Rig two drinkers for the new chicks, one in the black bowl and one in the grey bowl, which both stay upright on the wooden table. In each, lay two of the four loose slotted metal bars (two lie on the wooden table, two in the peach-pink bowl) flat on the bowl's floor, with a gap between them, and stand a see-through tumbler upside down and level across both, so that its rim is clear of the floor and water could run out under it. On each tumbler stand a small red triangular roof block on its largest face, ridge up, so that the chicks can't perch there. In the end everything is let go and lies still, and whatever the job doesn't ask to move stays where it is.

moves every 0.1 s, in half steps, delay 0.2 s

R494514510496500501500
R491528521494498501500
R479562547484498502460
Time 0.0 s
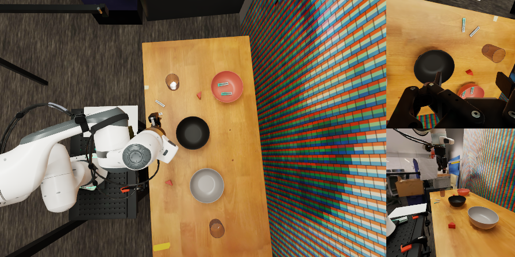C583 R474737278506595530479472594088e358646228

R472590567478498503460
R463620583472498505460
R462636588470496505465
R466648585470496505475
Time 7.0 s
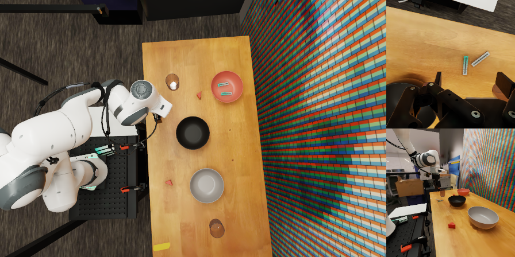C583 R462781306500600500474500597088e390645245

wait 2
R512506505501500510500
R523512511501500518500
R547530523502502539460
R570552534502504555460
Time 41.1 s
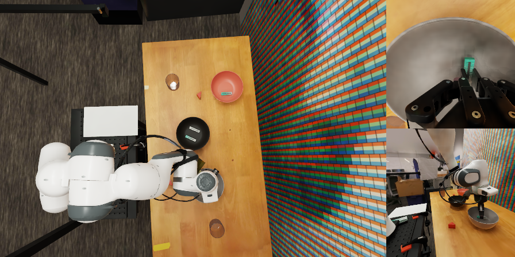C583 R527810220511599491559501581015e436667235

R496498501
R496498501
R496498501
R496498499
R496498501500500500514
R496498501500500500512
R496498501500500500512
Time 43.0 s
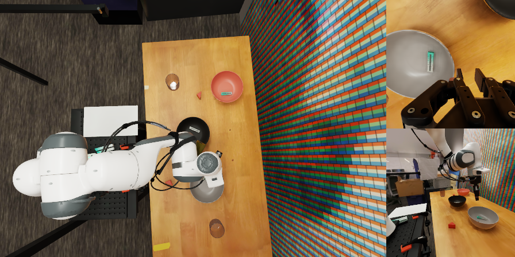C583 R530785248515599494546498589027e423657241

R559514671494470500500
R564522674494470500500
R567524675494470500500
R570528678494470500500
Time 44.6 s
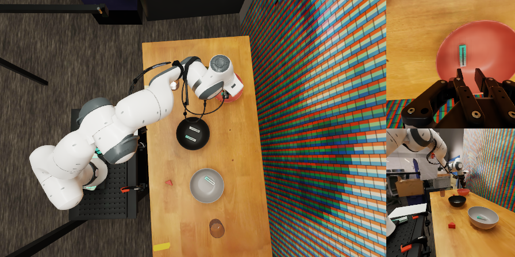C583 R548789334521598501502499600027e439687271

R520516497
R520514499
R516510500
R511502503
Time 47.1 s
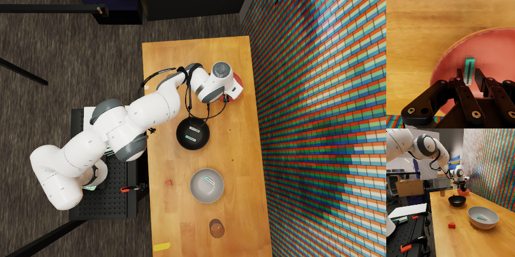C583 R548808333519598499492502600027e444699273

R512512505
R512508505
R512506505
R512506505
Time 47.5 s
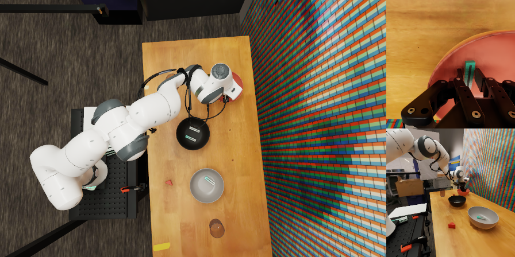C583 R549809334519598500492502600027e444700273

R512506505
R509506504
R506506500
R504502501
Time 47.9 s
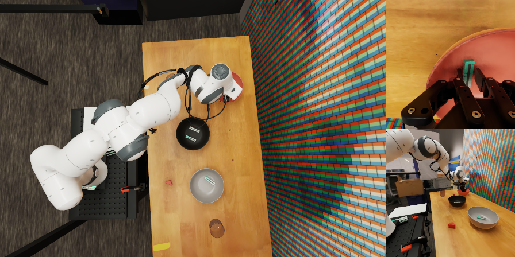C583 R549810334520598501492501600027e444700273

hold
hold
hold
hold
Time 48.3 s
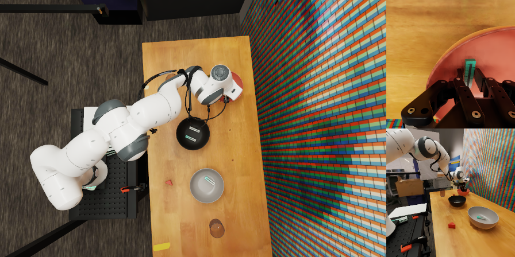C583 R550810334521598502492500600027e445701273

R500498502500500500473
R500498502500500500473
R500498502500500500475
R500498502498500500485
R500498502498500500485
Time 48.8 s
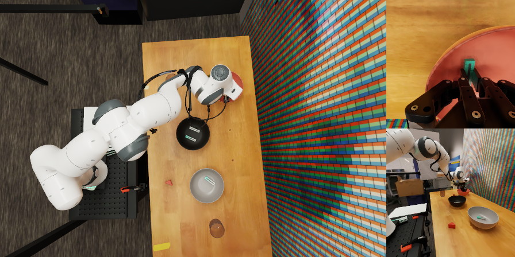C583 R550810334521598502492500600016e445701273

R500500500499500502485
R496478499
R491456498
R483410490
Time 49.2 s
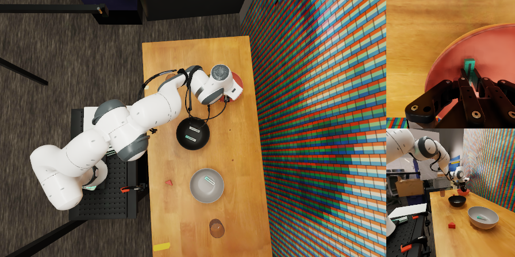C583 R550810334521598502492500600016e444700273

R474368480499502502490
R458370424499512502490
R440392367499520504490
R427430316497528505490
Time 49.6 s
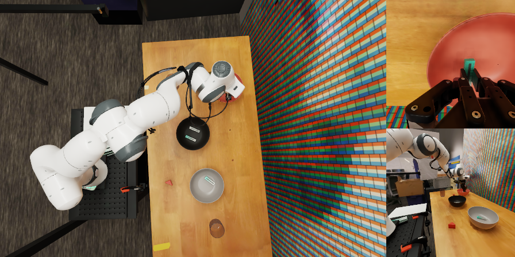C583 R552797335523597502493499600016e442693270

R420458287499532504490
R416476282501532504490
R411482287503534503490
R409484294503534503490
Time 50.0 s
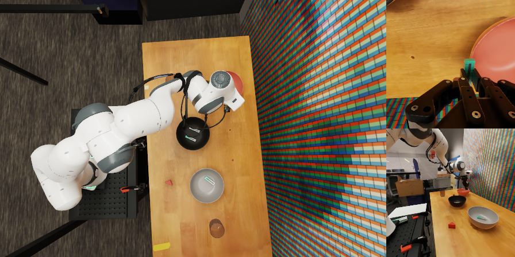C583 R548789309522597497506502600016e437677262

R410482300505534503490
R411482304504534501490
R414484307506534500490
R417486309506534500490
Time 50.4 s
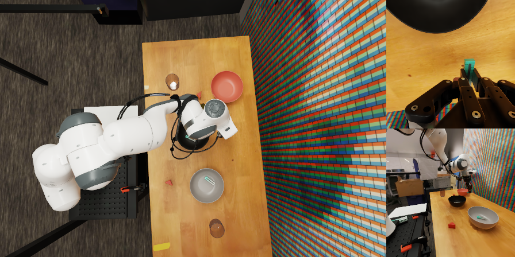C583 R541788280520598492522503598016e431666253

R419488310506534500490
R422492311506534499490
R424494315506534499490
R428496322508532498490
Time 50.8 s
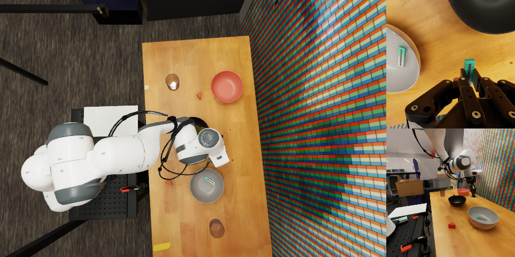C583 R533788250518598489538504593016e426660245

R434498329508530498490
R440500344508526498490
R445504355506524499490
R457530404505516497490
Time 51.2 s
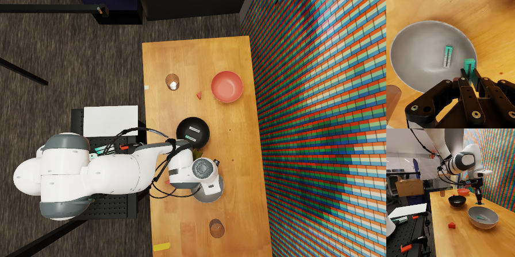C583 R527789223516598486553503585016e423657238

R470556446505510497490
R480576485503504497490
R490592502
R493588506
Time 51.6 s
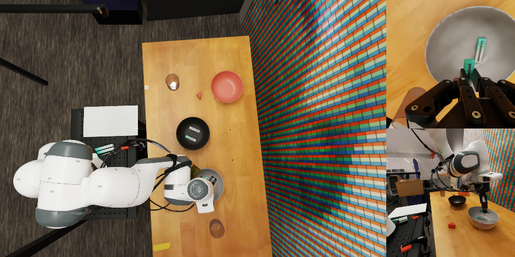C583 R523794211516598486559502581016e425658235

R493580504
R489560490
R484544479
R488524476
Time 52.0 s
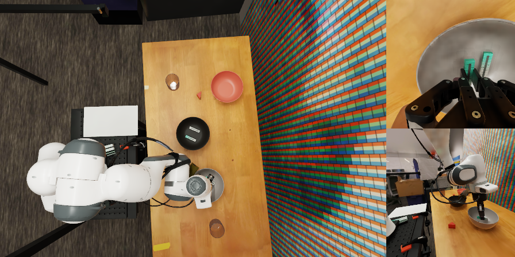C583 R522807213516598486558502581016e431663236

R489510480
R492500485
R494496491
R492496494
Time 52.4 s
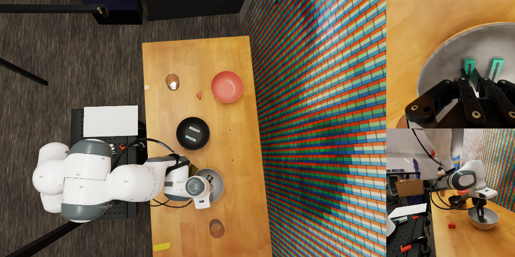C583 R521810210516598486559502581016e434665236

R492496494
R492498494
R491498496
R491498498
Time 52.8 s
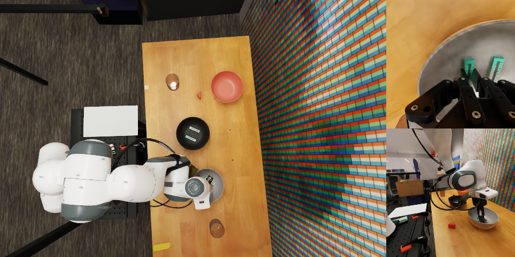C583 R521810210516598486559501581016e434665235

R492496502
R495494503
R495494503
R497494503
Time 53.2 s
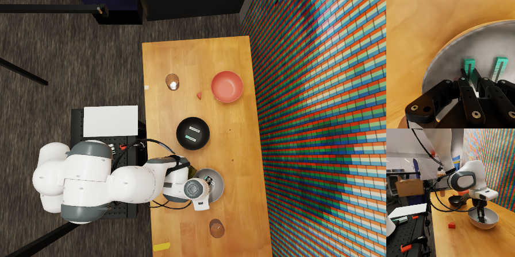C583 R521810209517598487559501581016e434665235

R498494500
hold
hold
hold
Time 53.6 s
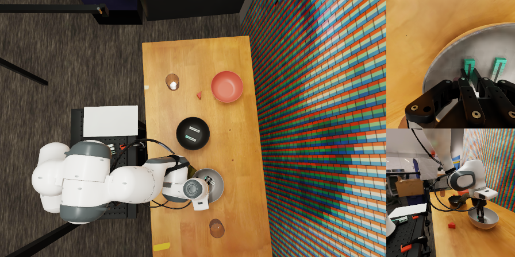C583 R520810210517598487559500581016e433664235

hold
hold
R500502500500500502514
R500502500500500502511
R500502500500500502511
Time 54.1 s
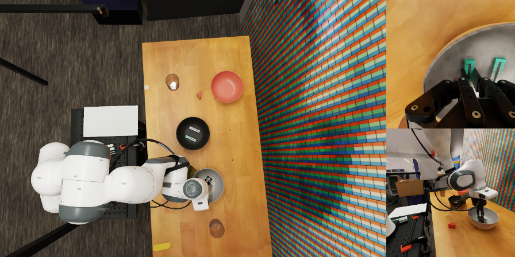C583 R520809210517598487559500581016e433664235

hold
R500480500
R502460500
R502412500
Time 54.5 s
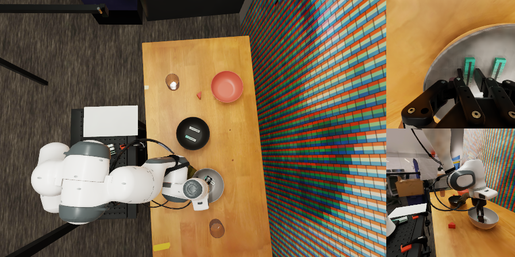C583 R520809210516598487559501581027e432663235

R502372500
R512362474492522492500
R521366451483544482500
R528402433473566476540
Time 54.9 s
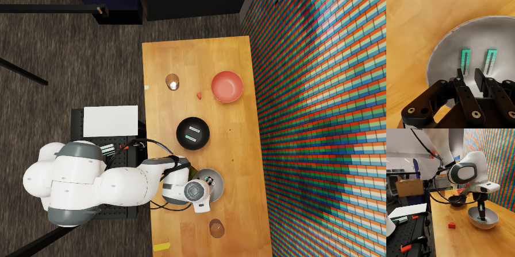C583 R522796209517598488560500580027e426659235

R531436426467578475540
R536464423463584476540
R549476417457586478540
R564482410450588482540
